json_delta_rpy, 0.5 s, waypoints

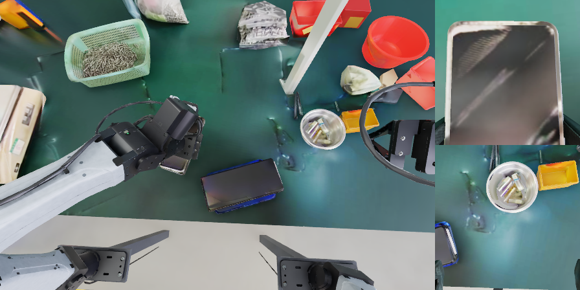R 278 -346 309, 47 3 -88, 4 -100 -1, 98. L 345 62 103, 46 -11 -88, -27 -96 -2, 74. Camera 152 -50 619, 32 4 -95, 4 -100 -2

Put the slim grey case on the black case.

{"right": {"position": {"x": 0.1, "y": 0.0, "z": 0.2}, "rotation": {"roll": 0.0, "pitch": -0.1, "yaw": 0.0}}, "left": {"position": {"x": -49.6, "y": -123.5, "z": 30.0}, "rotation": {"roll": -2.3, "pitch": -2.7, "yaw": -36.8}, "grip": 0.59}}
